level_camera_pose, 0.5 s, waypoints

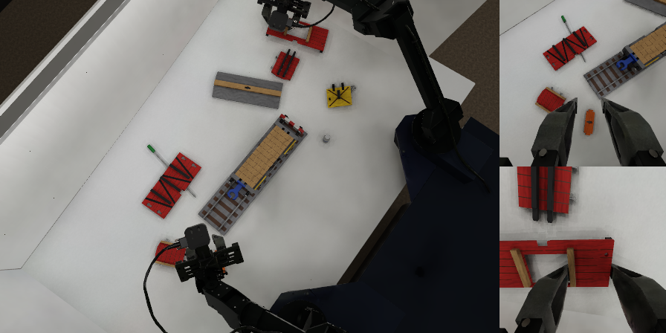R 88 1255 716, -12 98 -13, -95 -8 29, 57. L -110 1119 55, -18 82 55, 95 0 30, 36. Camera 1280, 0 98 21, 100 0 0
R522814429488598487405492529057 L472780264482582555595500530036

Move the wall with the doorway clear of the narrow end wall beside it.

R522815429488598486405492529015 L473780264483582555595500530036
